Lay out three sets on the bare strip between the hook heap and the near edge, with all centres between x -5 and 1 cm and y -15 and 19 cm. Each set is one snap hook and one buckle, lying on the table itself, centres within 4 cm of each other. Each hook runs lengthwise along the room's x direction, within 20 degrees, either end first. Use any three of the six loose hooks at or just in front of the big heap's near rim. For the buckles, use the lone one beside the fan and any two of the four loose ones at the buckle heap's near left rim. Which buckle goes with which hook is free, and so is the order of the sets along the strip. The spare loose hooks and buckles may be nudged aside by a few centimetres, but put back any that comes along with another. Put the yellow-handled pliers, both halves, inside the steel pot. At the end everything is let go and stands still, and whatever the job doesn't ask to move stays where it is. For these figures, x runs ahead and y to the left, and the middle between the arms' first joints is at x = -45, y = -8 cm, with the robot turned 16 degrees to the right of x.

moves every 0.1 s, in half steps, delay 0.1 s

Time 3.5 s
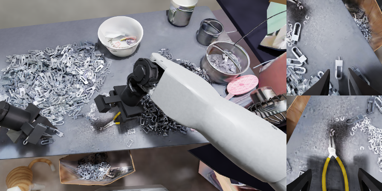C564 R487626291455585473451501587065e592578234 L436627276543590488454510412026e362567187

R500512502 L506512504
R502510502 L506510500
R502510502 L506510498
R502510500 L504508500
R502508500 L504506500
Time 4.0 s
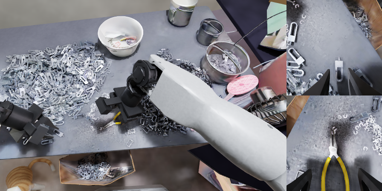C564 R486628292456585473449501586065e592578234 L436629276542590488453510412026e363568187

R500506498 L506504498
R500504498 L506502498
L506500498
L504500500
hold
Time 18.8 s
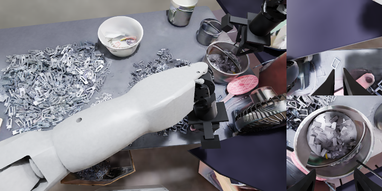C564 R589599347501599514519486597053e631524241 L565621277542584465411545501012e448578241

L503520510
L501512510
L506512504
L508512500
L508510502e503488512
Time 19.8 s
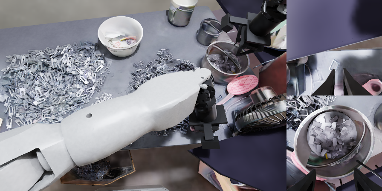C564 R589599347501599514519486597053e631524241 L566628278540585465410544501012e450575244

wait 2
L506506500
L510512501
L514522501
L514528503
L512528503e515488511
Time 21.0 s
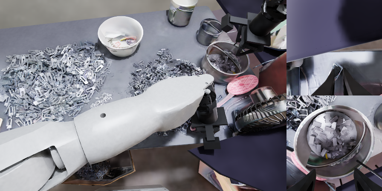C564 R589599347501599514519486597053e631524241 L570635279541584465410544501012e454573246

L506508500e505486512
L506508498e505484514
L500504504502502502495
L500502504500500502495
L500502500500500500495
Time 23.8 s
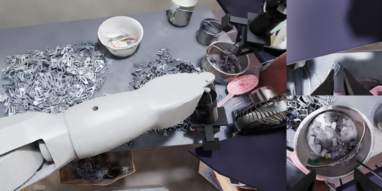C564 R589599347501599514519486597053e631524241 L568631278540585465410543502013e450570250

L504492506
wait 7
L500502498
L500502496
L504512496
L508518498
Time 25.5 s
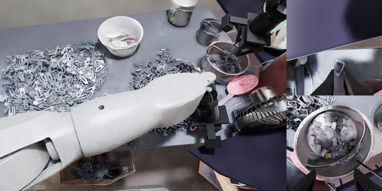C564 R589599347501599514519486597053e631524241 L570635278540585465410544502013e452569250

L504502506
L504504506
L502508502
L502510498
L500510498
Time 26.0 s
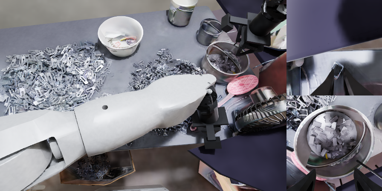C564 R589599347501599514519486597053e631524241 L571635280541584465410544501013e453569250

L500508500e502492506
L498504500e500492508
L496502500
hold
hold
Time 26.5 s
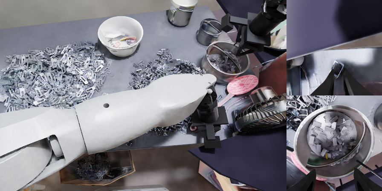C564 R589599347501599514519486597053e631524241 L571635280541584466410544502013e454568251

L498504498
hold
L500504498
L502502496
L504504494500500500495
L504506494500500500495
L504504494500500500495
L504504496500500502495
L500504498500500502495
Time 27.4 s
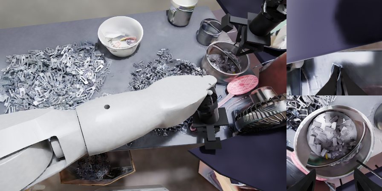C564 R589599347501599514519486597053e631524241 L572636279542584465411545501002e454568251

hold
L500504500
L500504500
L492488498500500500506
L486472495
L474448497
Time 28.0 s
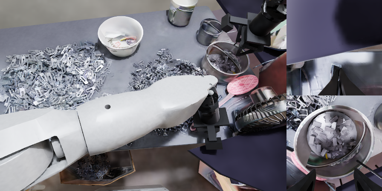C564 R589599347501599514519486597053e631524241 L571635278540585465410544502002e452567252

L468436500e449478523
L475452509
L487476515
L495494510
hold
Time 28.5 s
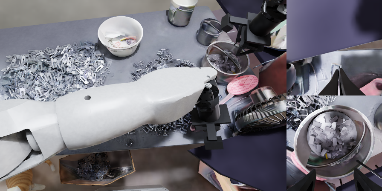C564 R589599347501599514519486597053e631524241 L567626278541584466410544502002e446565254

hold
hold
hold
L472494500
L446488501
L422488504500498502500
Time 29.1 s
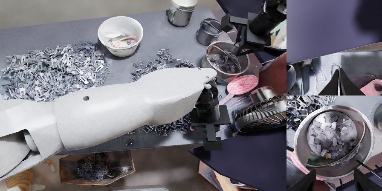C564 R589599347501599514519486597053e631524241 L564625276541584465411545503002e442565254

L411494507500492502500
L413492509500490500500
L442492505
L444496501500490500500
L440496493500486500500
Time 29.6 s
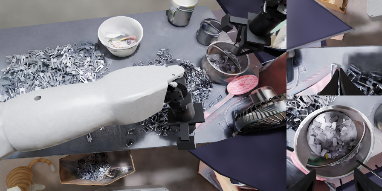C564 R589599347501599514519486597053e631524241 L547624278542585468410543497002e424565252

L425496488500482498500
L438504498500486500500e438512470
R483504485500496504500 L436508500500484502500e438512466
R466508472500490506500 L436504492500480500500
R456514461498486508500 L427500484498478498500
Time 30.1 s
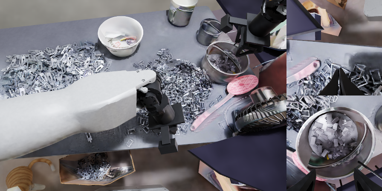C564 R587599344499599514517486598053e632524240 L533622275547585474412544485002e409567246

R469512474498490506500 L438508494498484500500
R466512472500488506500 L436510500500482502500
R454512465500484508500 L436502494500478500500
R443516451495482510500 L429496488500476498500
R460514466498488508500 L438508492500482502500
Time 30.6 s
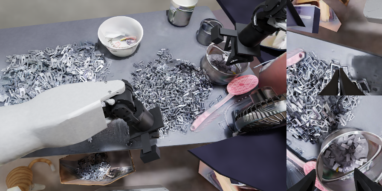C564 R576602336492599512506488599053e633525238 L518622273551584482416545470002e394567237

R462512468498488508495 L436510494500480502500
R454514461498484508495 L436504492500478500500
R447514455495482510495 L427500488500476498500e432498436
R458512468498486508500 L438508492500482500500e451498449
R458512470498486508500e498520494 L438512490500480500500
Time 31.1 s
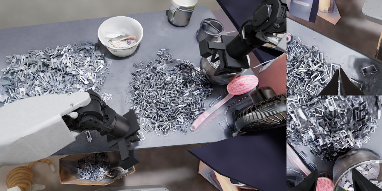C564 R565605327484598508495491599047e634527236 L503624273553584492423544455002e380565226

R452514463496484508500e496522494 L435508486498478500500
R443522449493482510500 L425502486500476500500
R458520462496486506500 L438508494500482502500
R456516463496486506495 L438508492500482502500
R448512463496484508495 L438502492500478500500
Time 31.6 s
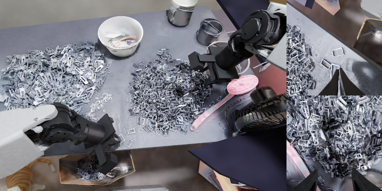C564 R557608319479598503484494599045e634530234 L489626271553585500431544443002e368561214

R437516454495480510500 L427500488500474500500
R450512467496486508500 L436508490498480502500e461484448
R452512467496486508500 L436508490498482502500e465482448
R446514461496484508500 L437506488500478500500
R439516452493480510500 L425504484500474498500
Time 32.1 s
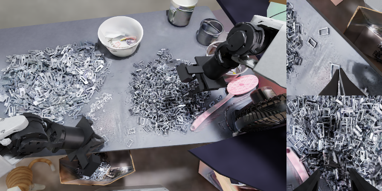C564 R546610311473596497473495596042e632533235 L475625269553584511443545431002e359557203

R452512463494484508500 L437508486498482502500
R452512467496486506495 L439508488498482502500
R448512463496484508495e484526505 L438502490500478500500
R439514452493480510500e480532505 L426500492502474500500
R450516459494484506500 L435508488498482502500
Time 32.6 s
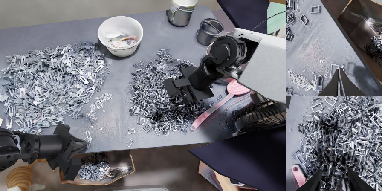C564 R534613302468594489460497592037e630536236 L460626267550584521457545422002e351549193

R454516463494486506500 L439508488498482502500
R450512463494484506500 L436504490500478500500
R441514455494480508500 L424502490500474500500
R450508467496484506500 L437506486498482502500
R452512465494484506495 L439506488500482502500
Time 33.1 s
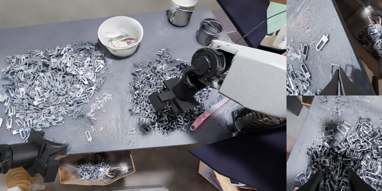C564 R523616292466592480449500586037e625541239 L444628264545585528471543415002e344539184

R448514461494482506495 L438500492502478500500
R441516455494480508500 L425502488500474500500
R454512465496486506500 L437506488498482502500
R454512465494486504500 L438504490498484502500
R448512461494482504500e467532510 L436502494500478500500
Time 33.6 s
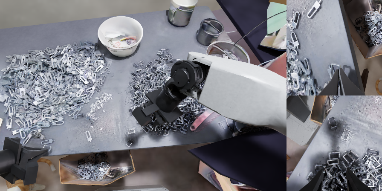C564 R513620283466589471439502579032e620546242 L431629262541584535486544411002e340529177

R440514457492480506500e461538512 L420502493500474502500
R450514461492486506500 L437506488500482504500
R454512465494486506495 L470512494500492502500
R456512467494484506495 L496516500
R458512468494486504500 L504518500
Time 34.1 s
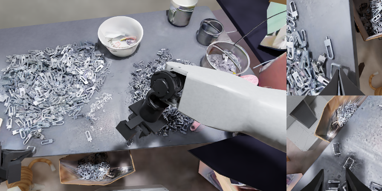C564 R503622275467587462428504570027e613552244 L420630262535584540497544410002e338524174

R458510470494488504500 L504516502
R467506476496490504500 L502512500
R481512487498486502500 L502510500
R492518498500482502500 L502510502
R496520502500482500500 L502512500e504516494
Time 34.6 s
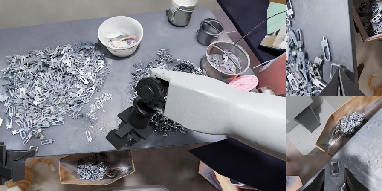C564 R497626269471584455421505561027e608555247 L420633262535584540498544410002e339526174

R496514504500488500500 L504508500
R494512506502494500500 L504510494
R496512506 L504510494
R498510504 L502504502
R496508504 L502502504500502500514
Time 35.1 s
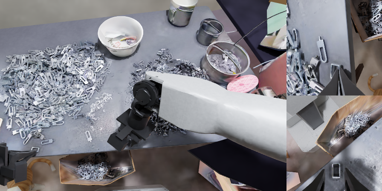C564 R497629269474585454418505557027e606556248 L420634262535584540498544410002e339527174

R496506504 L502500502502502500508
R496504502
R496502500
R496502502 L502498504
R496502502
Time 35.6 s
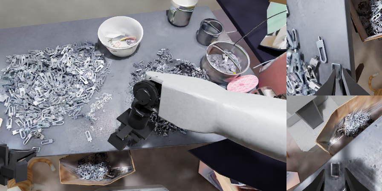C564 R497629270474585454418505557027e605556248 L420635262536584540497544410009e340528174

hold
hold
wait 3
L500490500
L500480500
L498464498498494500500
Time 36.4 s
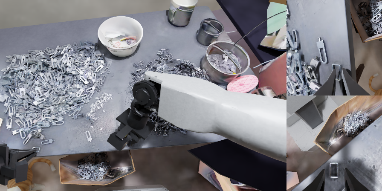C564 R497630270474585454418505556027e605556248 L421634261536584540497544410009e339527174

L496452498498488500500
L501462510488486499500
L511478519478486495500
L523486525475486491508
L528488528475488487508
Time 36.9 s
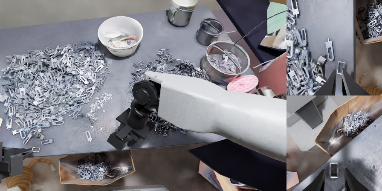C564 R497630270474585454418505556027e605556248 L423627263535588533508532406011e339526175

L525490525473488486509
L522490529473488486505
L524490529475490485507
L526488530477490485505
L515494519486494491500
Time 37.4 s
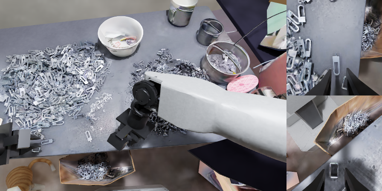C564 R497630270474585454418505556027e605556248 L429625268544589515519507402023e342534181

L505506510496494496500
L502516500498494498500
L498520496498494500500
L500518496
L502516496
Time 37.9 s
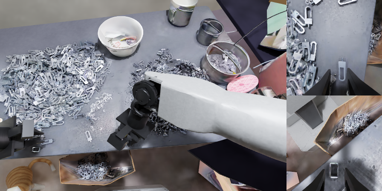C564 R497630270474585454418505556027e605556248 L429626271545588516523506403024e343537183

L502516496
L500514496
L502512496
L500510498
L500506498
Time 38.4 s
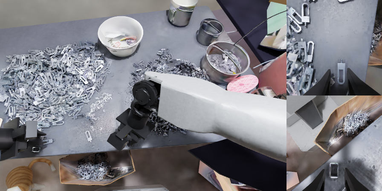C564 R497630270474585454418505556027e605556248 L429629271545588516524506403024e344538183

L500504496
L500502496
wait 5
R500506496 L502508498
R500514494 L504516496500504500500
R500520494 L506522496
R502524494 L504524498
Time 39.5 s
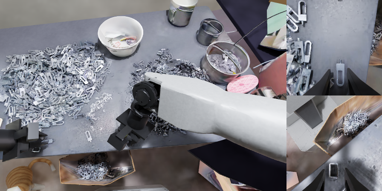C564 R497631270473585455418504556027e605557248 L430632270545588516523506403024e344540183

R500522496 L502520500
R500518498 L500518500
R500512498 L502512500
R500510498 L502508500
R500506498498498500495 L502504502500500500495
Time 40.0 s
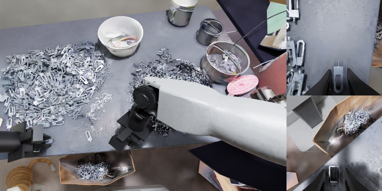C564 R497635270473585454418505556027e604558247 L430635270545588515522505403024e345542184

R500504498498498500495 L500502502500500500495
R498500498500500502492 L500502502500500500492
R498500498500500502492 L500500502500500500492
R500500498500500500492 L500500500500500500493
R500502498500500500494 L502500500500500500495
